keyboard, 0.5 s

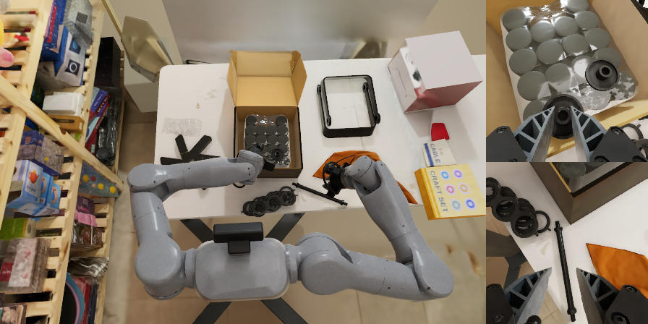R 292 1163 336, -29 94 18, 55 1 84, 28. L 43 1181 432, 17 88 44, 94 -1 -35, 18. Camera 1314, -1 94 34, 100 2 0

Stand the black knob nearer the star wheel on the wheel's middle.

R> a2 r24 w3 e2 z5 L> r34 x18
